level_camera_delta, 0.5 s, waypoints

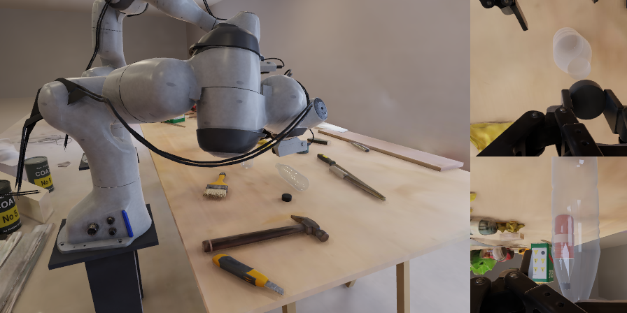R 85 312 1078, -49 48 72, -83 0 -56, 87. L 49 200 1141, 0 100 0, -97 0 -23, 33. Camera 450, 0 34 94, 100 0 0

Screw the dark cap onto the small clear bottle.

R467534550500500500499 L500500500500500500468
